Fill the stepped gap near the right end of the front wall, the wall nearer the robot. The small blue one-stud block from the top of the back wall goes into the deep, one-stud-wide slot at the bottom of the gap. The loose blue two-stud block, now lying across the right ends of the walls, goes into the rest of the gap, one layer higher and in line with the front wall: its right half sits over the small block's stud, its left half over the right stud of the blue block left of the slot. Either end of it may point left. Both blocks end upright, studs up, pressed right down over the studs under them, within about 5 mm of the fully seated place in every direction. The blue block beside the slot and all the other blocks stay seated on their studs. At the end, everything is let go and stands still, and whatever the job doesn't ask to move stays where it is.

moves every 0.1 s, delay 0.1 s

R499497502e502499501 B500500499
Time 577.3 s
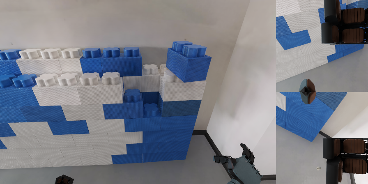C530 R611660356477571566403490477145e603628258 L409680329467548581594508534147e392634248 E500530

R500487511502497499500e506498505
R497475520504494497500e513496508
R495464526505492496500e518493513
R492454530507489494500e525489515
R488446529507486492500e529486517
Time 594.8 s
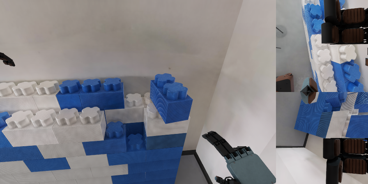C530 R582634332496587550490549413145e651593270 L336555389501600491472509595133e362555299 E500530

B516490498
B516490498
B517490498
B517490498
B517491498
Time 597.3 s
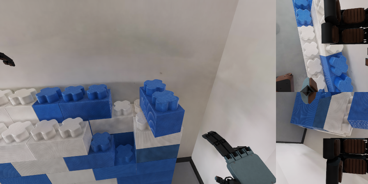C530 R582634333495587550491549413145e652593273 L335555386502600491470509595133e362556296 E500530

B517491498
B517491498
B516490498
B516490498
B516490498
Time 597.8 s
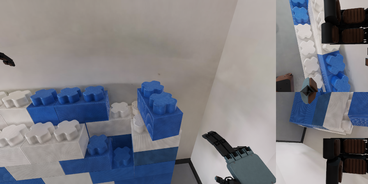C530 R582633333496587550490549413145e650592272 L335554389501600491471509595133e362555298 E500530

B516490498
B516491498
B516491498
B516491498
B516490498
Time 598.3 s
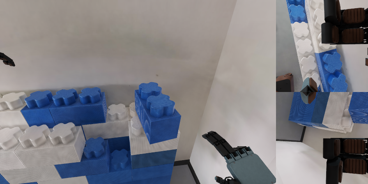C530 R585630335496587550490549413145e653589274 L338551391501600491471509595133e364552300 E500530

B516490498
B516490498
B516491498
B516491498
B516491498
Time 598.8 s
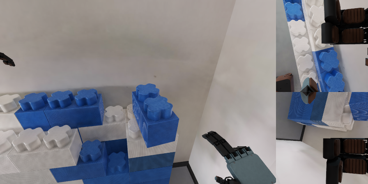C530 R581633332496587550490549414145e649592271 L334554390501600491472509595133e361555299 E500530

B516490498
B516490498
B517490498
B517490498
B517491498
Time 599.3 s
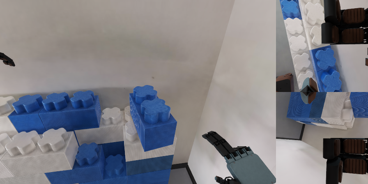C529 R584629335496587550490549413145e652588274 L337550391501600491471509595133e363551300 E500530

B516491498
B516491498
B511493499
B507495499
hold
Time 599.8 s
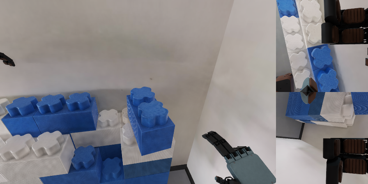C530 R587634332495587550492549413145e656594272 L339556384502600491469509595133e367556293 E500530

hold
hold
hold
E680575
E680575
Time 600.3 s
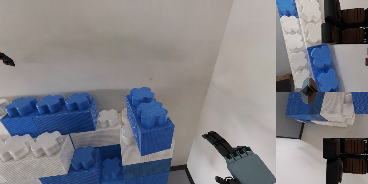C530 R582633336495587550491549413145e651592276 L334554388502600491470509595133e362555298 E504531

E634529
E564503
E515501
hold
hold
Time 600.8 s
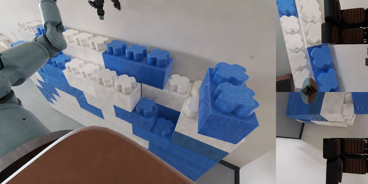C545 R622627268525587543442549435145e643586179 L453548457496600492531509594133e423549367 E536545

L503509502e503506501
L509534507501501500500e508523501
L512562511e512541500
L508580510e512549496
L501578506498499500500e509546493
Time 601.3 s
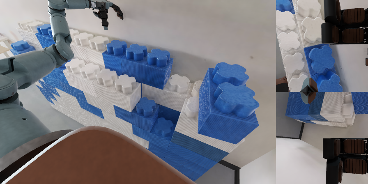C545 R622627268525587543442549435145e643586179 L456566460495600494532508594133e426560367 E536545

L498554501497498500500e505532494
L499522500e502513497
L500504500
hold
hold
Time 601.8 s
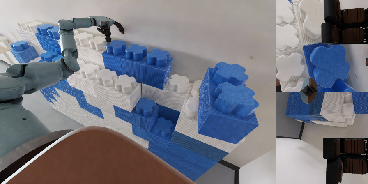C545 R622627268525587543442549435145e643586179 L455584462495599491530510595134e428572366 E536545

hold
L500505500
L501512500
L501514499
L501514499
L501513500
L501513500
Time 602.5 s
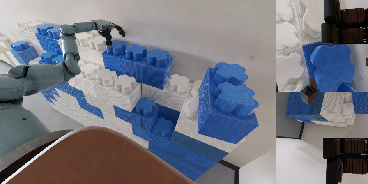C545 R622627268525587543442549435145e643586179 L456590462495600492530509595134e428575365 E536545

L500514499500499499500
L501514499
L501514500
L501513500
L502507501500500500460
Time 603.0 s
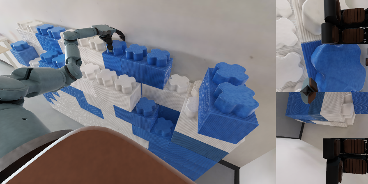C545 R622627268525587543442549435145e643586179 L456597462496600492530509595134e429579363 E536545

L502501504500500500460
L501500503500500500466
L500499501500500500475
L501493500500500500478
L501487499500500500478
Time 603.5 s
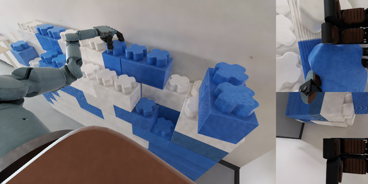C545 R622627268525587543442549435145e643586179 L457598462497600492530509595096e430579364 E536545

L499486500500500500479
L499486501
L500485500
L500485500
L500486501
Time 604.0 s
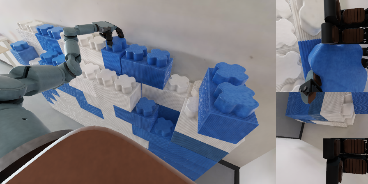C545 R622627268525587543442549435145e643586179 L457591462497600491530509595095e429576364 E536545

L499486498
L497487495
L496488495
L497487496
L497487496
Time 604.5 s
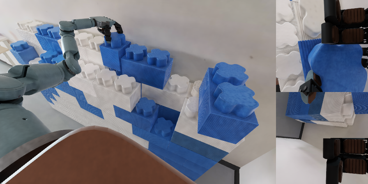C545 R622627268525587543442549435145e643586179 L456584461497600491530509595095e429574365 E536545

L497487495
L498491497
L496497494
L494499489
L493499489
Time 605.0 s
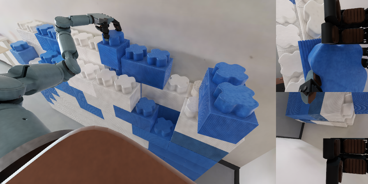C545 R622627268525587543442549435145e643586179 L455580457496600492530509595095e428575365 E536545

L493500489
L493499488
L493499488
L494500489
L494500489
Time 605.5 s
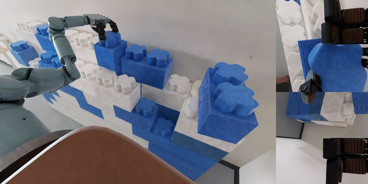C545 R622627268525587543442549435145e643586179 L451579451496600492529509595095e427580363 E536545

L493500488
L493499488
L493500488
L493499488
L494499489
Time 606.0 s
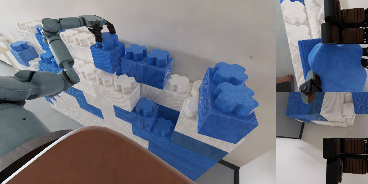C545 R622627268525587543442549435145e643586179 L447579444496600492530509595095e425585362 E536545

L494499489e489509496
L493500489e487509496
L492500489
L493499488
L493499488
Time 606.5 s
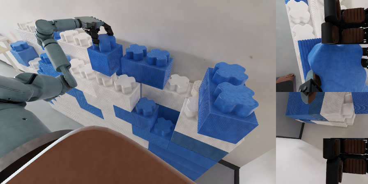C545 R622627268525587543442549435145e643586179 L445579438496600491530509595095e422589360 E536545

L493499488
L494499489e485508495
L494499491e483507495
L495501493
L497499494
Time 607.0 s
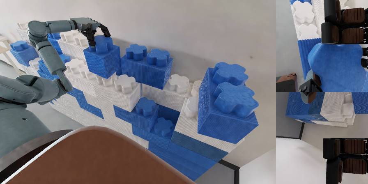C545 R622627268525587543442549435145e643586179 L441578432496600492530509595094e416592358 E536545

L497496494
L496496494e487501498
L496496494e485502497
L496497495
L497497495
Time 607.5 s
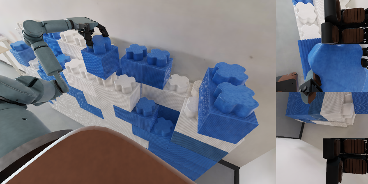C545 R622627268525587543442549435145e643586179 L439577429497600491530509595094e412593357 E536545

L497497496
L498498496
L498498496e488501497
L498498497e486501497
L497499498
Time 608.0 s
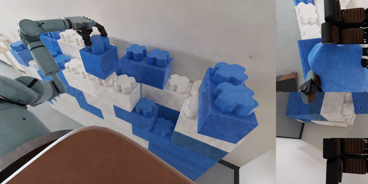C545 R622627268525587543442549435145e643586179 L438576426497600491530509595094e409593356 E536545

L499498498
L499498498
L499498498
L499499498e490500497
L499499498e488501497
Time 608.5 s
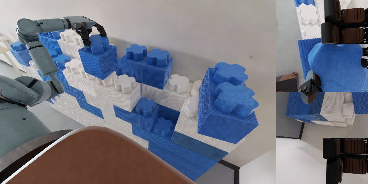C545 R622627268525587543442549435145e643586179 L438575425497600491530509595094e407593356 E536545

L498499498
L498499498
L499499498
L499498498
L499498498
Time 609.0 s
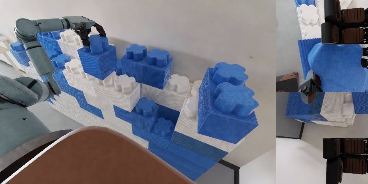C545 R622627268525587543442549435145e643586179 L437574424496600491530509595094e404594355 E536545

L499499498e491500497
L499499498e490500497
hold
hold
hold
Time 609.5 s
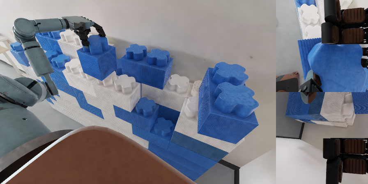C545 R622627268525587543442549435145e643586179 L437574423496600491530510595094e403594354 E536545

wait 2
L505501497e504501500
L520504490498502500490e516504501
L539506481496504501490e531506503
L554502473497504500490e544506503
L563494466499504499490e554504501
L565485460500504499490e558497500
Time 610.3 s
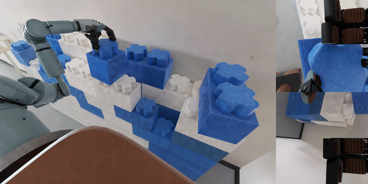C545 R622627268525587543442549435145e643586179 L451576416495599487533513593094e414596355 E536545

L562478458501503498490e558491499
L553472461502502496490e553487497
L538475468503501496490e541487496
L523482480502501497490e525491497
L508493493e509496499
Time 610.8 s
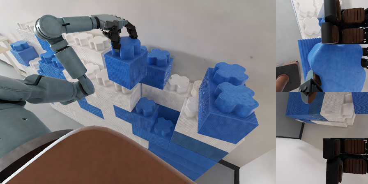C545 R622627268525587543442549435145e643586179 L482565394500599489538510592094e442592354 E536545

L501499499
L500500500
L500499499
L500499499
hold
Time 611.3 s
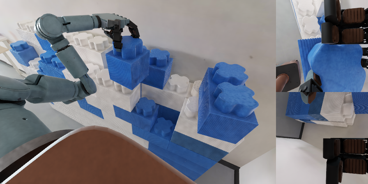C545 R622627268525587543442549435145e643586179 L483564393500599489539510592094e444592354 E536545

hold
L504502500e502502497
L512509501499499500490e507508491
L523519501497498500490e513515483
L532528499495498500490e518520475
L539535496495498501490e522522467
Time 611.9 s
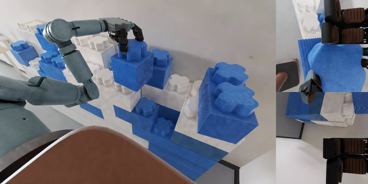C545 R622627268525587543442549435145e643586179 L490570394500599487536512592094e449596348 E536545

L543538491496497502490e524523459
L545538484497497502490e524522453
L545537479498497502490e522520449
L543530475500498501490e520515446
L538522474502498501490e518510447
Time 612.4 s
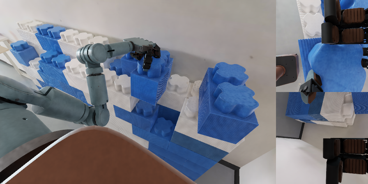C545 R622627268525587543442549435145e643586179 L513589388499598482529517594093e460607325 E536545

L535514472503498500490e515505450
L529505474504499499490e511502455
L522500477504500499490e509499464
L515498483503499499490e506498473
L508498491e503498484
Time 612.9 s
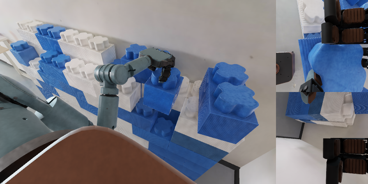C545 R622627268525587543442549435145e643586179 L529594375499599489527511596093e467610303 E536545

L503499496e501499495
hold
hold
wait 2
L502505501
L503511501
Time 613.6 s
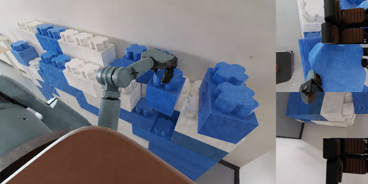C545 R622627268525587543442549435145e643586179 L530594374500599490526510596093e468609299 E536545

L503513501500500499490e500500483
L504513501e502498480
L505514499
L504514500
L502509501
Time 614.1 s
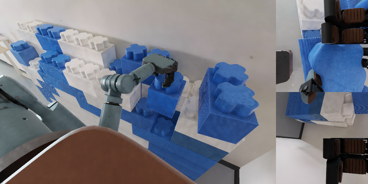C545 R622627268525587543442549435145e643586179 L532600374501600490526509596093e467610293 E536545

L502508501e501498490
L504511501e501498488
L504513500
L503513500
L504513500500499500490
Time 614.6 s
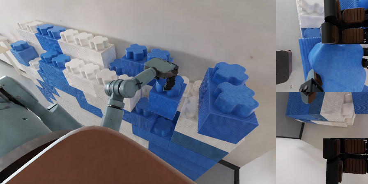C545 R622627268525587543442549435145e643586179 L534606375501600490526509596093e466611290 E536545

L504513501
L502509500
L502509500
L504511500e499500494
L504513500e500499493
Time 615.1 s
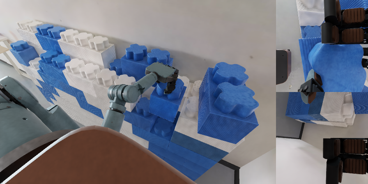C545 R622627268525587543442549435145e643586179 L536612375501600491525509596093e464612289 E536545

L504514500
L503513500
L503513500
L502508500
L502508500
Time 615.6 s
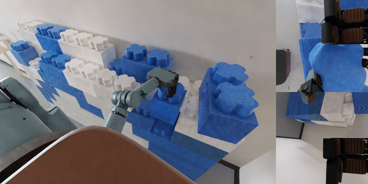C545 R622627268525587543442549435145e643586179 L538619375501599490525509596093e463613287 E536545

L503511500
L504513500e499500496
L504513500e500499496
L504514500
L504514500
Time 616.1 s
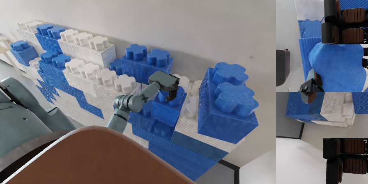C545 R622627268525587543442549435145e643586179 L540625375501600491525509596093e462614286 E536545

L502508500
L500508500
L500512500
L500514500
L500513500
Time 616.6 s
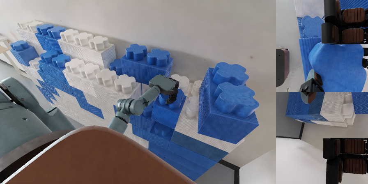C545 R622627268525587543442549435145e643586179 L541631376502600490525509596092e460615287 E536545

L500513500
L500514500
L500514500
L500511500
L500511500
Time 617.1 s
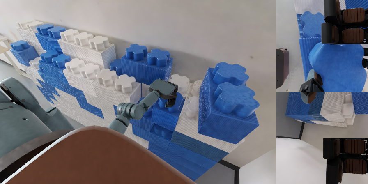C545 R622627268525587543442549435145e643586179 L541639376502600490525509596092e457617288 E536545

L500513500
L500514500
L500514500
L500513500
L500513500
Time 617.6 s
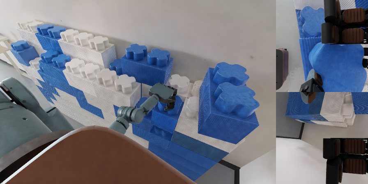C545 R622627268525587543442549435145e643586179 L541646376502600490525509596092e454619290 E536545

L500514501
L500512500
L499511500
L499513501
L499513501
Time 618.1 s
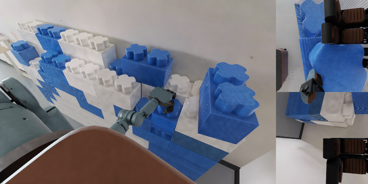C545 R622627268525587543442549435145e643586179 L541652376502599490525509596092e453620291 E536545

L500513501
L500514501
L500514501
L499513501
L499511501e493502511
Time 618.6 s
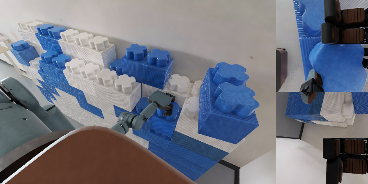C545 R622627268525587543442549435145e643586179 L541661376502599490525510596092e451621295 E536545

L500510500e493502511
L502510498
L500509500
L500507501
L500506501
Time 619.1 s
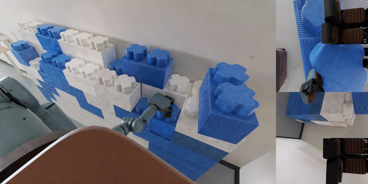C545 R622627268525587543442549435145e643586179 L541666377502599490525510596092e449621299 E536545

L500506500
L500506500
L500505500
L499504500
L499504500
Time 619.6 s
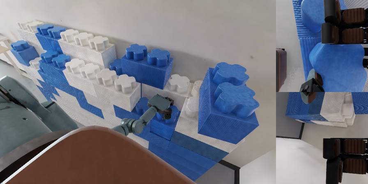C545 R622627268525587543442549435145e643586179 L541669377502599490525510596092e448621301 E536545

L500504501
L500503501e497499508
L500502500
L501502499
L500502500
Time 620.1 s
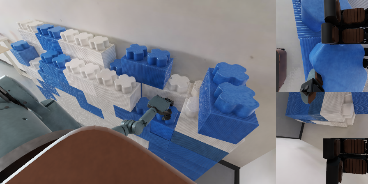C545 R622627268525587543442549435145e643586179 L540671377502599490525510596092e448621303 E536545

L500502500
L500502500
L500502500
hold
L500501500
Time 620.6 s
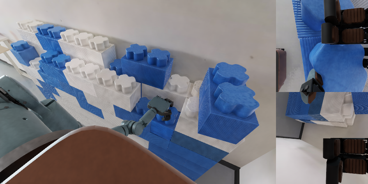C545 R622627268525587543442549435145e643586179 L541673377502599490525510596092e448621304 E536545

L500502501
L500502501
L500502500
L500502500e497499507
Le497499507
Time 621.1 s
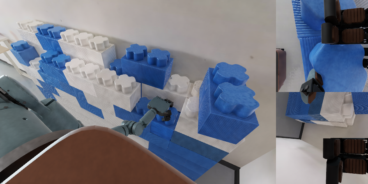C545 R622627268525587543442549435145e643586179 L541674377502599490525509596092e448620305 E536545

hold
hold
hold
hold
L499500500500500500540
L499500500500500500540
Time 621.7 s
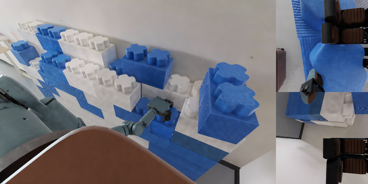C545 R622627268525587543442549435145e643586179 L541674377502599490525509596094e447620307 E536545

L500500500500500500521
L500499500500500500507
L500499500500500500505
L500500500500500500505
L500500500500500500505
